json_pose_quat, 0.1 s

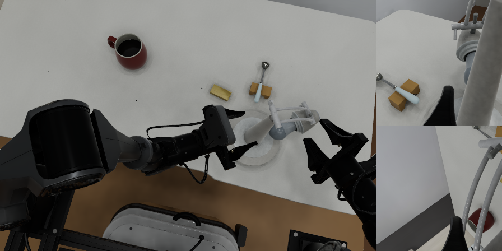R 257 -258 220, 78 46 -42, -55 19 -81, 54. L 243 -109 185, 48 -81 -34, -86 -51 0, 67. Camera 69 -13 852, 23 5 -97, 20 -98 0
{"right": {"position": [0.257, -0.258, 0.220], "rotation": [0.516, -0.616, 0.575, -0.153], "gripper": 0.054}, "left": {"position": [0.243, -0.109, 0.185], "rotation": [0.286, 0.710, -0.405, 0.500], "gripper": 0.067}}

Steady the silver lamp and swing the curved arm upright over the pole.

{"right": {"position": [0.288, -0.243, 0.201], "rotation": [0.498, -0.606, 0.600, -0.158]}, "left": {"position": [0.256, -0.138, 0.174], "rotation": [0.286, 0.709, -0.409, 0.498]}}
